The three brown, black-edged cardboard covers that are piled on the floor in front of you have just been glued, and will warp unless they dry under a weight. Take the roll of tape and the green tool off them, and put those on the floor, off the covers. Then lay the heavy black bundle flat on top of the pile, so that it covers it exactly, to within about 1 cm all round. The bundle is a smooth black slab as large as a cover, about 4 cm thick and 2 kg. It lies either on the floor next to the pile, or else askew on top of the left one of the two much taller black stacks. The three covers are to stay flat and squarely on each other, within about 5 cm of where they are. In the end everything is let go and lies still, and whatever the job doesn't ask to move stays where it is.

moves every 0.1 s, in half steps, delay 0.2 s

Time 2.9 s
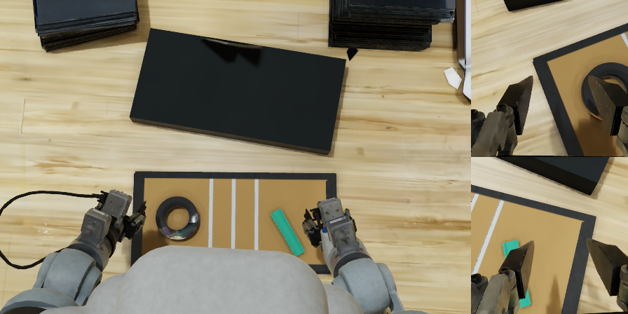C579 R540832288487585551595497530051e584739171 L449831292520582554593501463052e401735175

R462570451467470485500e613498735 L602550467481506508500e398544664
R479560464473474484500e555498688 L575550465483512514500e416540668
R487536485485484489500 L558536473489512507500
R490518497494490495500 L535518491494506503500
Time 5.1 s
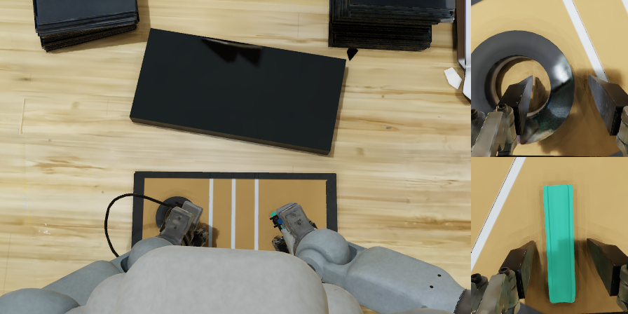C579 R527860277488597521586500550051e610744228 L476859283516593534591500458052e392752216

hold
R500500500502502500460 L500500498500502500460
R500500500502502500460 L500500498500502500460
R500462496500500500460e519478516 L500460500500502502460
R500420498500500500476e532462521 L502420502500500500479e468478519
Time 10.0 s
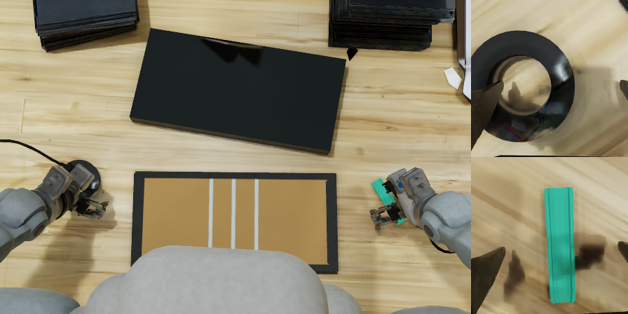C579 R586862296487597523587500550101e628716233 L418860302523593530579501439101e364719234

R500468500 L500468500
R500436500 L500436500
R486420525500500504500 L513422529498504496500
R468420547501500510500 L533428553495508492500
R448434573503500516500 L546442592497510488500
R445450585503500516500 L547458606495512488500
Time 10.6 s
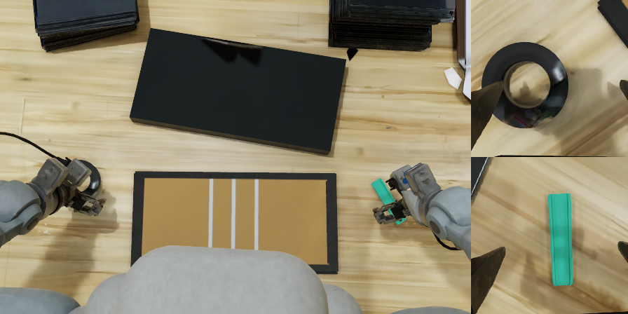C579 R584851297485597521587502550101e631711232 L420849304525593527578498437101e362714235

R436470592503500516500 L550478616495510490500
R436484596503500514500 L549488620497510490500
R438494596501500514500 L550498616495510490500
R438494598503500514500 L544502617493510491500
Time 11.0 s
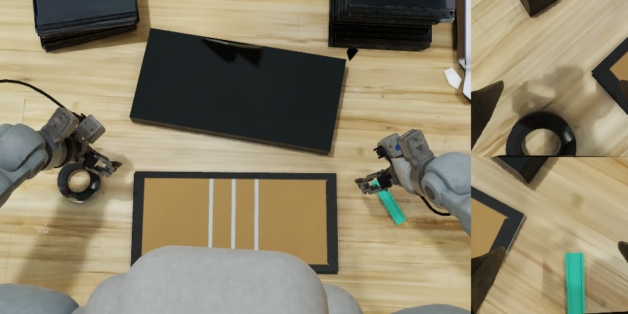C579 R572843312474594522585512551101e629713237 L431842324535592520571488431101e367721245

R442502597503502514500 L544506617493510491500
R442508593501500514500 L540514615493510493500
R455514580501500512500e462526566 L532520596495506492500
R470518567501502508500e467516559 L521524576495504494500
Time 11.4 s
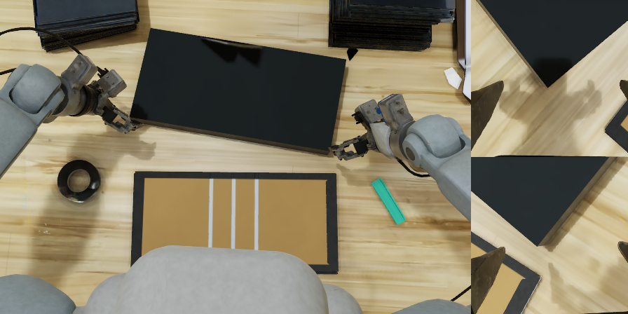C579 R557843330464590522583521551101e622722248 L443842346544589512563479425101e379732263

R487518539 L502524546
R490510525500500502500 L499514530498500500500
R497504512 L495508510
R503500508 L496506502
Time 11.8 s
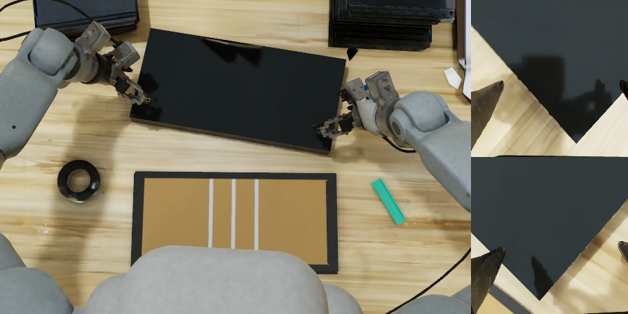C579 R550846341459588522582526551101e616727257 L449845359548587508559474424101e392735277

R504498504 L498504498
R502498504
hold
hold
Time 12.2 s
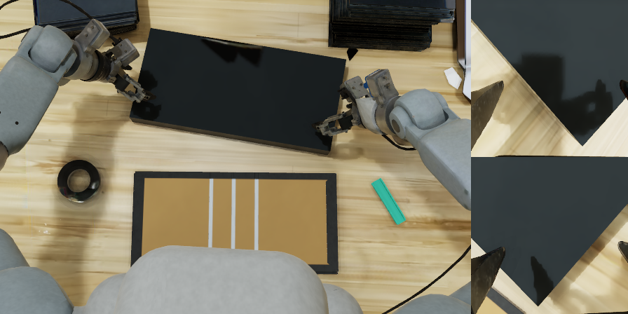C579 R550846342458588522582526551101e614728259 L449846360548588508560474424101e394736279

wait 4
R494524501 L504524498
R490548503 L509548493
R488552495 L509550489
R494542495 L503542492
R494526499 L502526498
R488516499 L508516497
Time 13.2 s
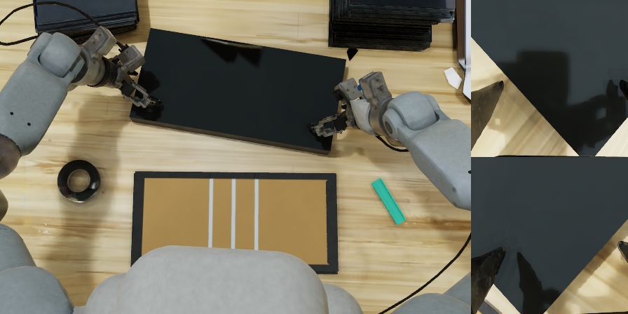C579 R548853343458588523582526552101e611731261 L451853359548587508559474424101e398738280

R476504498500500502500 L520504494500502498500
R466496499502498504500e495496512 L529498491
R458490502503498506500e495494514 L537494491500502496500
R448484503501496508500 L547490490499504492500
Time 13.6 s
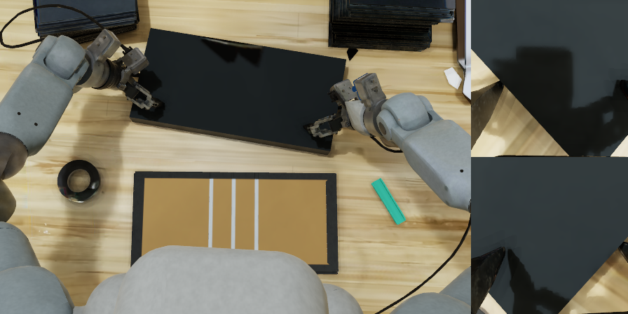C579 R546856343458588523582525551102e609733262 L452856359548588508559474424102e400740280

R450482502501496510500 L547488490499504490500
R442480505501496510500 L555486489499506490500
R434476506503496512500 L561484489499506488500
R428474506503496514500 L567482488499506488500
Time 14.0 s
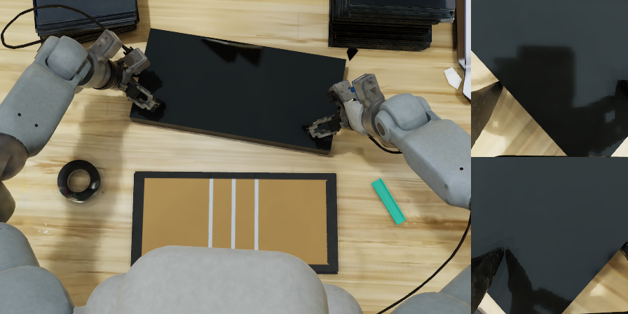C579 R546856343459588523582525551104e609732263 L452856359547588508560475424102e400740280

R426472506503494514500 L569480488499506488500
R422470507503494514500e492496519 L573478488499508486500
R418468509503494516507e490496521 L579478487499508484500
R415466509503492516500 L583476489501508484500
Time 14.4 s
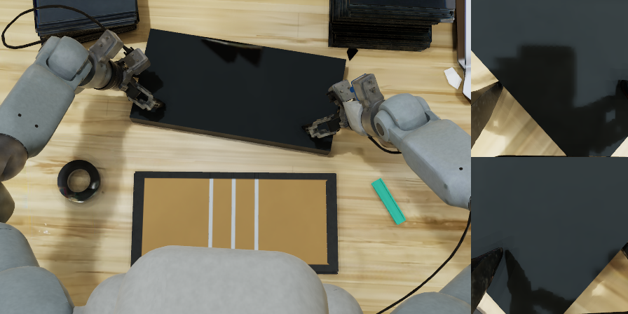C579 R546856343459588523583525551105e609732263 L453856359546588508560476424102e400740280

R409462510504494518500 L587474488501508484500
R409462510504494518500 L587474486499508484500
R411464510504494518500 L585474487499510484500
R411464510504492518500 L585474489498510482500
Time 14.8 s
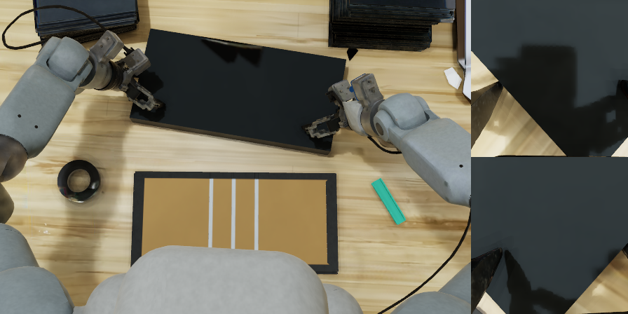C579 R546856343460588523583525551106e609730265 L453856359546589509561476424102e400740279

R411462510504492518500 L585474489498510482500
R411464510505492516500 L585474489501508484500
R411464510505492516500 L585474491501508484500
R409462510504494518500 L585474491501508484500
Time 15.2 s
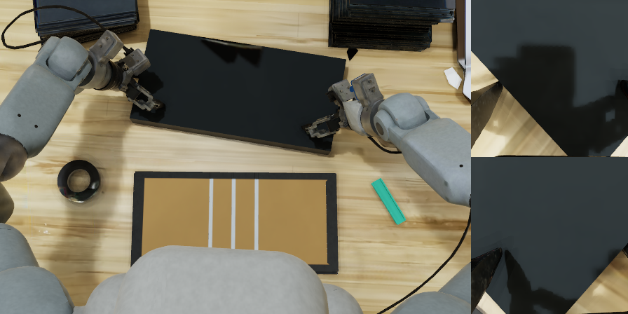C579 R546856343459588523583525551106e609730265 L452856359546588508560476424102e400740280

R408462508504494518500 L585474491498508482500
R408462508504492518500 L585474491498508482500
R405460510504492518500 L591470490500508482500
R399458511506492520500 L596468492500510482500
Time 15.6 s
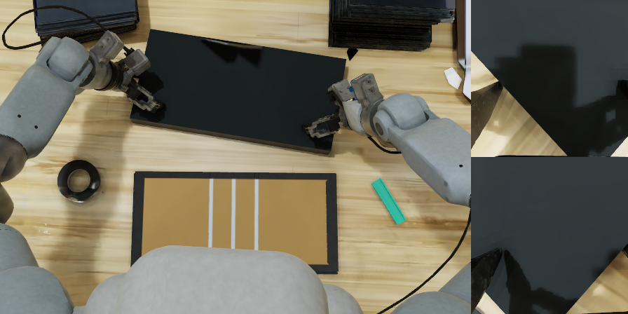C579 R546856343460589523583524551106e609730265 L453856359546588508560476424102e399740279

R399454513506492520500 L598464493500510482500
R397450515506492520500 L598460493500510480500
R399444513506492520500 L598454493500510480500
R399438513506492520500 L596448496500510480500
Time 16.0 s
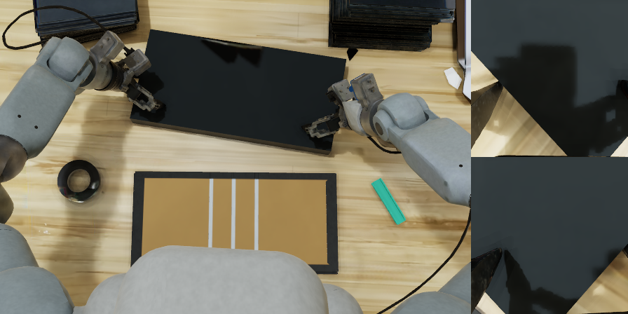C579 R546856343460589523583524551106e609730265 L453856358546589508560476424102e399740279

R399428517506492522500e501484516 L598440495500510480500
R401422519506492522500e504480518 L598434497502510480500
R403418518508492519500 L598428497502510480500
R403418517506492520500 L596428498502508480500
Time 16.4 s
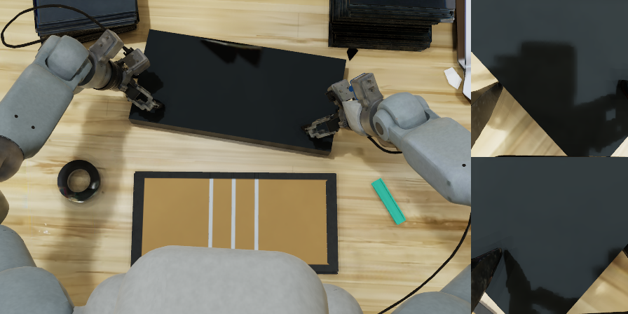C579 R545854343460589523583524551106e610729265 L452854358545589507560476424102e397739279

R403428513506492520500 L596436498502508480500
R403434517506492522500 L596444500502510480500
R403442515506492522500 L596452498502510480500
R403446515506492520500e493494517 L594456496502510480500e507496511
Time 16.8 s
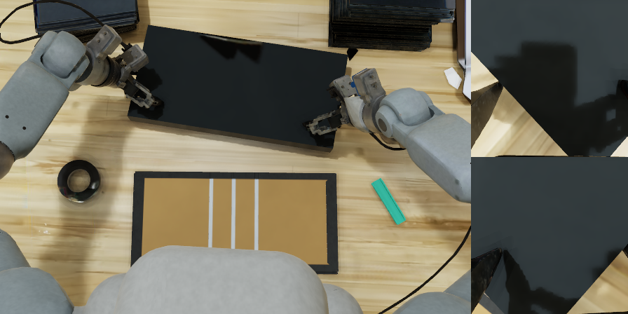C579 R546849343460589523583524551106e613725265 L452848358545589508560476424102e394737278

R401446513506492520500e491496517 L594458496500508480500e509496511
R401448513506492520500 L594460496502510480500
R403450513506492522500 L594460498502510480500
R403450513506492522500 L594460496502510480500
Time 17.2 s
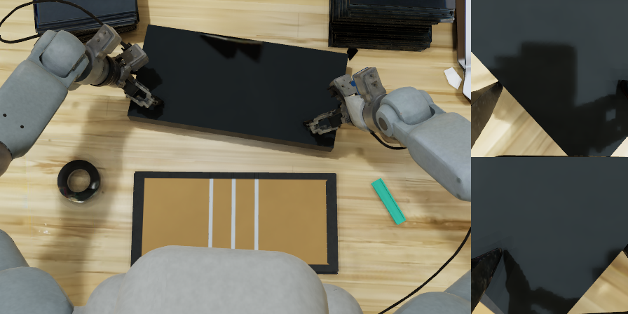C579 R546848343461589523583524551106e613724265 L452848358545589508561476424102e393736278

R403450513506492522500 L596462496502510480500
R403450513506492522500 L596462496500510480500
R403450511506492522500 L596462494500510480500
R402452509506492520500 L595462490500508480500
R404452500506492520500 L595462482500508480500
R403452494506492520500 L594462474502508480500
R402454484504490522500 L594460468502508480500
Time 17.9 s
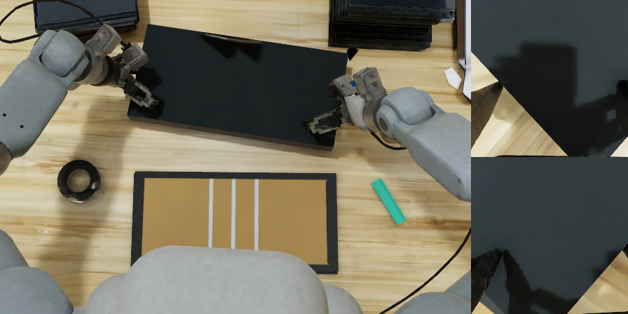C579 R546848343460589523583524551106e613724265 L452848358545589508561476424102e393736278

R404456480504490522500e503490506 L593460462500508480500
R405456472504490520500e504490504 L594460454500508480500
R407454468506490518500 L594460450500506478500e480496480
R407454468506490520500 L591460444500506478500e478492478
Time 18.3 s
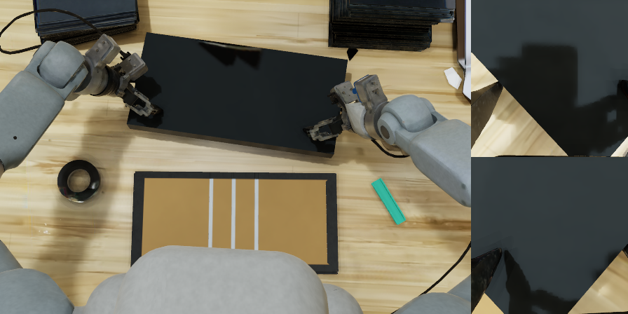C579 R545848339460589523582524551106e615723263 L452848352545589508561476425102e389735273

R406458460504488520500 L589464438502508480500
R408460456504488520500 L591464434500508480500
R410460458504490520500 L591462436500506480500
R410458458504490520500 L591458440502504480500
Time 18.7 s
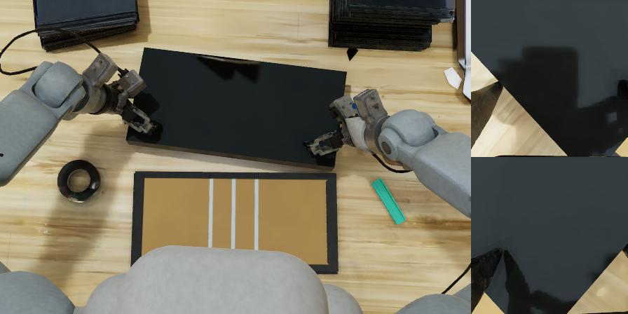C579 R545847331459589522581524553106e618721260 L452848342545589509563476426102e383733267

R410458458504490520500 L589460438502504480500
R410460456504490518500 L589460436500506480500e482490479
R412460456504490518500 L587460438500506480500e482488483
R412460456504490520500 L587462438500506480500
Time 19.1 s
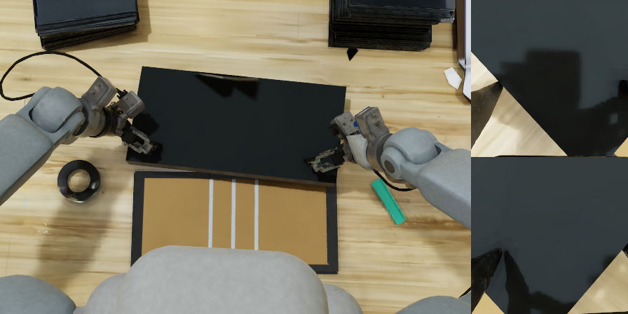C579 R545848322459589521580524555106e621719255 L452848331545589510564476427102e377732259

R414460455504490520500 L587462438500504480500
R414462455504490518500 L587462436500504480500
R412460456504490518500 L585460438502504478500
R414460455504490520500 L585460440502504478500
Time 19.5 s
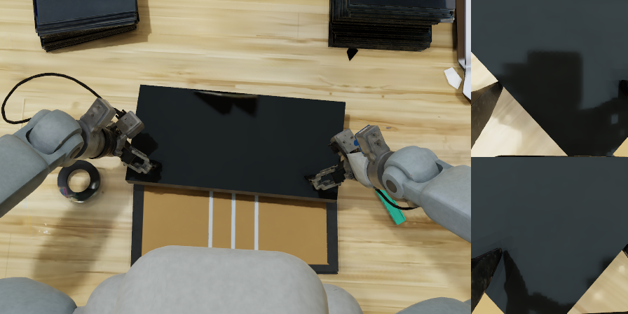C579 R545848312459589520579524556106e623717251 L451848321544589511566476428102e373728254

R414462453504490520500 L583462441500502480500
R416462453502490520500 L583460441500502480500e489488487
R414462453502490520500 L583460443502502480500e489488489
R415462451504492518500e502506480 L581462441502504480500
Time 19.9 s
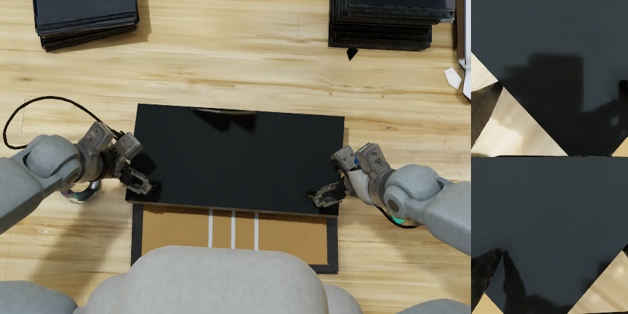C579 R545848304458589520578524558106e625716248 L451849310545589512567476430102e369725249

R415464449502492518500e502508478 L581464437500504480500
R415462451502492520500 L581464437498502480500
R416460459504492520500 L581464439500502480500
R416460457504492520500 L579464441500502480500
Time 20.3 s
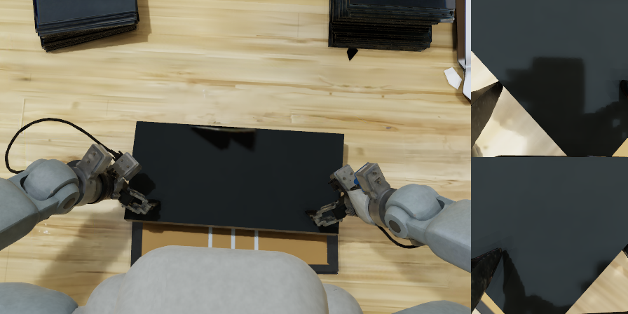C579 R545849294458589518577524559106e627715243 L451849299545589513568476431102e366721245

R415462451502490518500 L579464437500502482500
R417464451502490518500 L579464437500500482500
R418464457502492520500 L579464443500500480500
R417462469502494520500 L579464461500502480500
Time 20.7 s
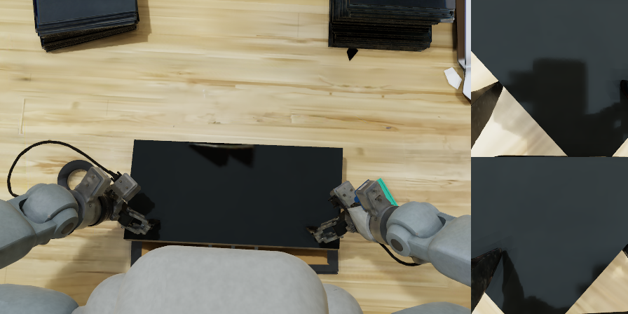C579 R545849285458589518575524561106e628714240 L451849289544589514569476432102e364719241

R418462475502494520500 L578462469500502480500
R418460479504494520500 L578462473502502480500
R418462475502494518500 L578462471500502480500
R418462479502494518500 L578464475500502482500
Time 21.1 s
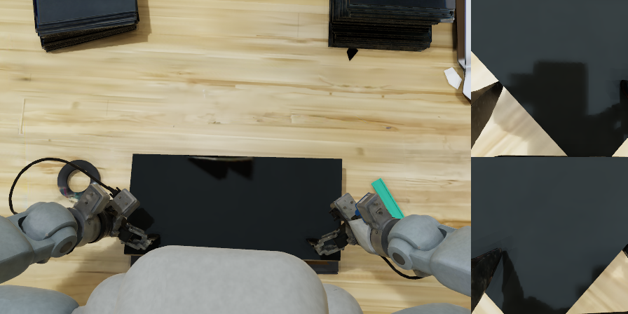C579 R545850280457589517575524562106e629713238 L451849282544588514570476433102e363717239

R416462485502494520500 L577462483500502482500
R418462485502494520500 L579462485502502480500
R418462485502494520500 L579462483502502480500
R418462485502494518500 L577462483500502482500
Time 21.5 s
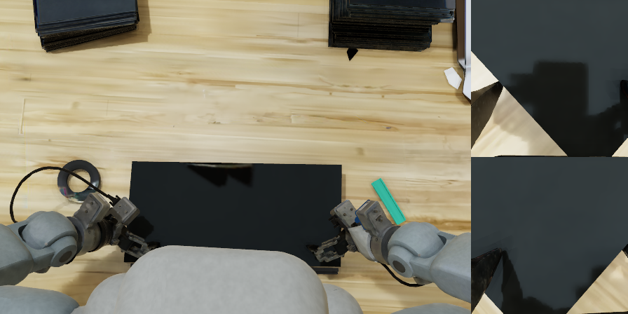C579 R545850277457589517574524562106e629713237 L451850278544589514571476433102e363716238

R416460485502494518500 L577462485500502482500
R417460487502494520500 L577462487500502480500
R417460489502494520500 L577462489500502480500
R417460493502494520500 L576462495502504480500
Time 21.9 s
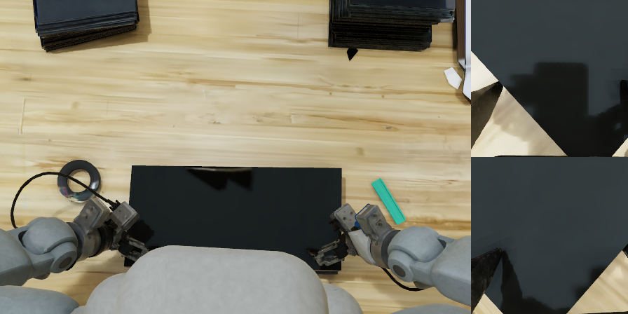C579 R545850275457589517574524563106e629712237 L451850276544589515571476434102e363716237

R417460497502494520500 L576460497502504480500
R417460497502494520500 L576460497500502482500
R417460497502494520500 L576462497500502482500e505514492
R417460497502494520500 L578462497502504482500e505514492
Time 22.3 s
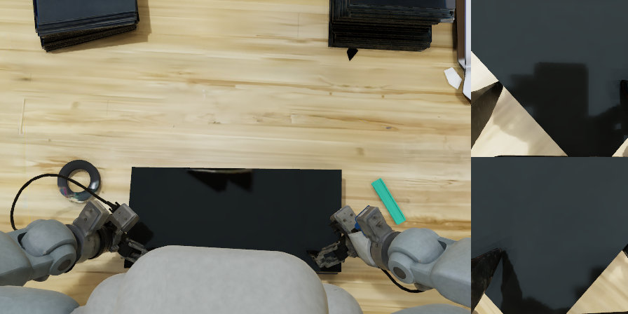C579 R545850274457589517574524563106e629712237 L451850275544589515571476434102e362716237

R417460497502494520500 L578462499502504480500
R419462497502494518500 L578462499500502480500
R419462497502494518500 L580462499500502480500
R419460497502494520500 L578462499500502480500
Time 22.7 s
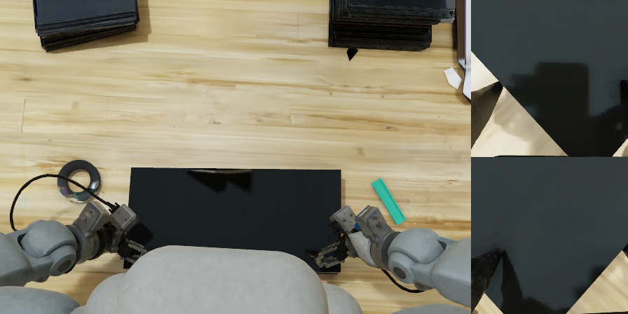C579 R545850274457589517574524563106e629712237 L450850275544589515571476434102e362716236

R420462499502494520500 L578464499500502480500
R418466499502494520500 L580468499500502480500
R418470499502494518500 L580472499500502480500
R420474501502494518500 L580474501502502480500
R418476501502494520500 L580476501502504480500
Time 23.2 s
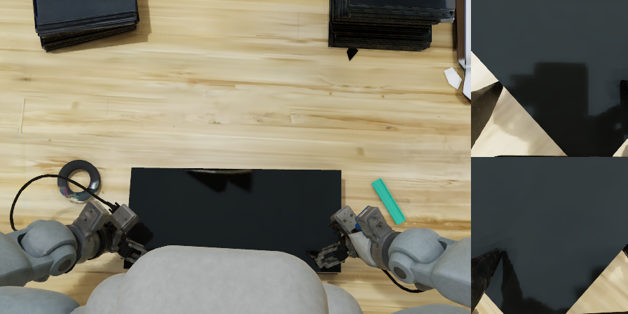C579 R545850274457589517574524563106e629712237 L450850275544589515571476434102e363716236

R420476501502494520500 L582476499500504480500
R418474499502494520500 L580472499500502482500
R415472497502494520500 L578470499500502482500
R415468497502494520500 L578468499500502482500
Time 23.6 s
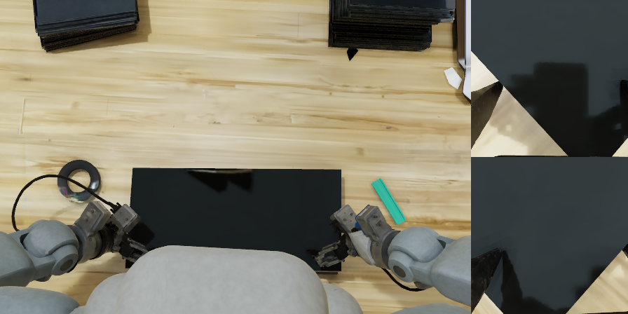C579 R546852275457589517574524563106e629714237 L451852275544588515571476434102e363718236

R415466495502494518500 L578468499500502480500
R415464497502494520500 L578466499502502480500
R415464497502494520500 L578466499502502480500
R415464495502494520500 L578466499500502482500
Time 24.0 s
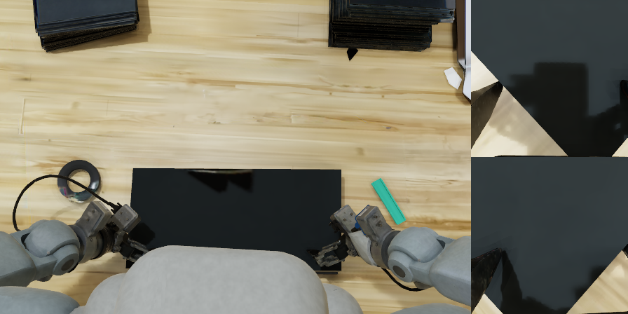C579 R546853275457589517574524563106e629714238 L451853275544589515571476434102e364718236

R415464495502494520500 L578464499500502482500
R415464497502494520500 L578464501502502482500
R415464497502494520500 L578464501502502480500
R415464497502494518500 L578464501502504480500
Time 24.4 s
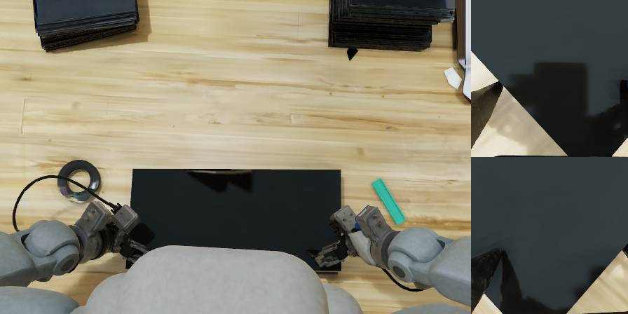C579 R546853274457589517574524563106e629714237 L451853275544589514571475434102e364718236

R415464497502496518500 L578464499502504480500
R415464497500496518500 L578464499500502482500
R413462496500494520500 L578464499500502482500
R413462498502494520500 L578464501500502482500
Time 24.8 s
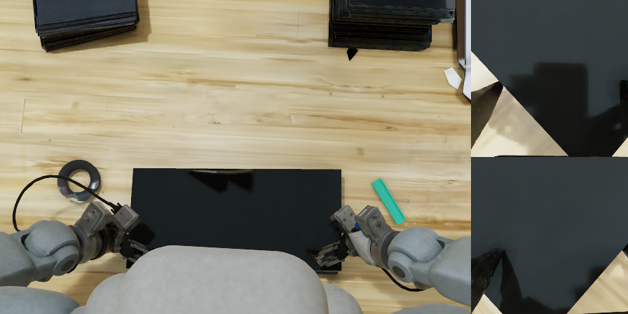C579 R546853275457589517574524563106e629714238 L451853275544588515571475434102e364718236

R416462499502494520500 L579464503502502482500
R416462499502494520500 L578464501502502482500
R416462499502494520500 L578462501502502480500
R416462501502494520500 L578462501502502480500
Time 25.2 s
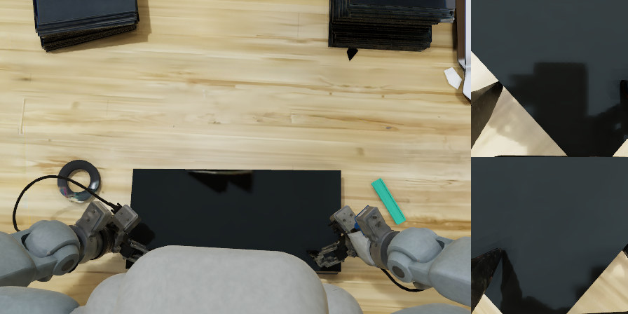C579 R546853274457589516574524563106e628714238 L451853275544589514571476434102e364718236

R416462501502494520500 L578462501502504480500
R416462501502494520500 L578462501502504480500
R416462499502494520500 L578462501500502480500
R424464501502494518500 L570466502500502482500
R432466502504496518500 L562468503503502484500
R454474504503496514500 L541476504503502488500
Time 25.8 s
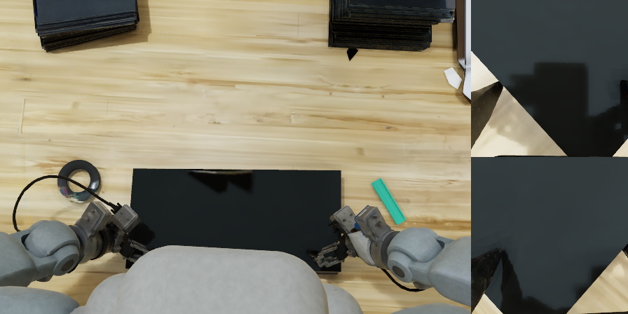C579 R546853274457589516574524563106e629714238 L451853275544589515571476434102e364718236

R478484504501498510500 L521484506501502490500
R486490501501498506500 L514488503499500492500
R492492505500500502500 L506492505502500496500
R500488504 L497488506
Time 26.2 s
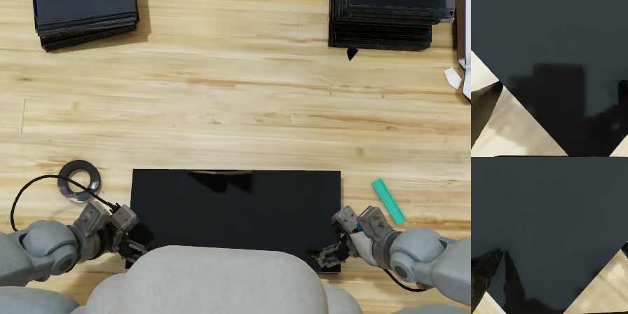C579 R546853274455588516573525563104e629714237 L451853275546588514570474434102e363718236

R508482505 L488484505
R512464505 L484466503
R514450505 L482452502
R512430503502500502514 L484432501
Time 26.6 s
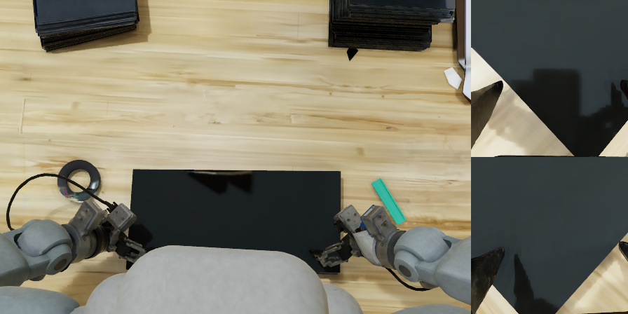C579 R547850274455588516573526563102e630711236 L450850275547587515570473433102e362715236

R512418503 L484418501
R508436503 L488436501
R502456504 L496458500
R498478502 L500480500
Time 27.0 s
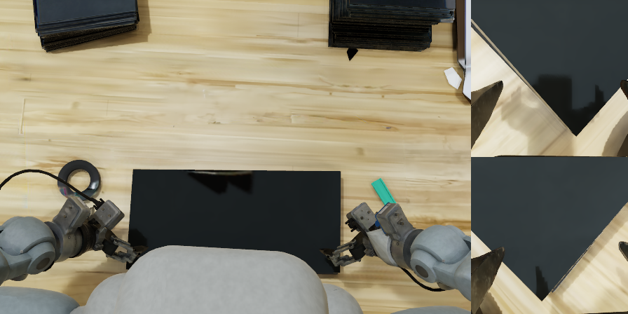C579 R551838274454587517573526564102e633701231 L446837275547587515570474434102e358703236

R500492502 L498492502
hold
hold
hold
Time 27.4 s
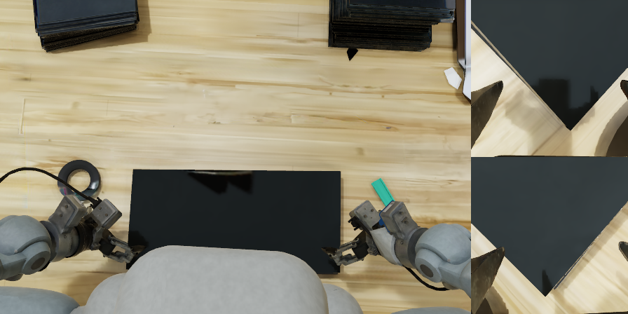C579 R551834274454587517573526564102e634698229 L446833275548587515570473433102e357699236

hold
hold
hold
hold
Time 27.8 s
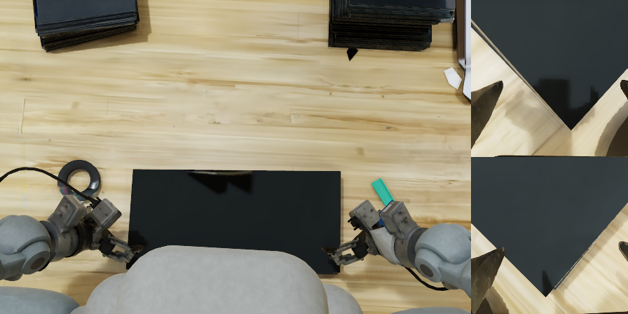C579 R551833275454587517572526564102e634698229 L446833275547587515570473433102e357699236

hold
hold
hold
hold
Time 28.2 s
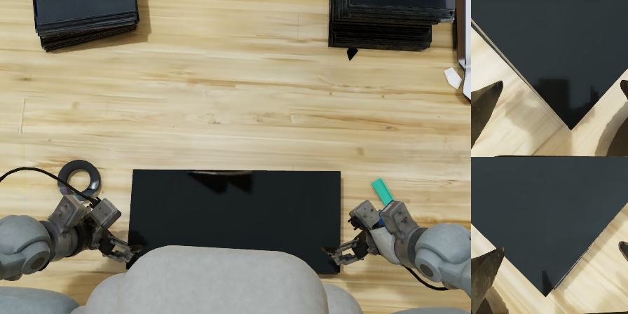C579 R551833275454587517573526564102e634698229 L446833275547587515570473433102e357699236

hold
hold
hold
hold
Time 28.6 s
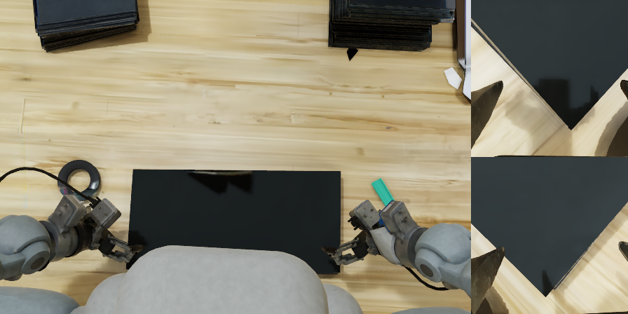C579 R551833275454587517573526564102e634698229 L446833275547587515570473433102e357699236

done
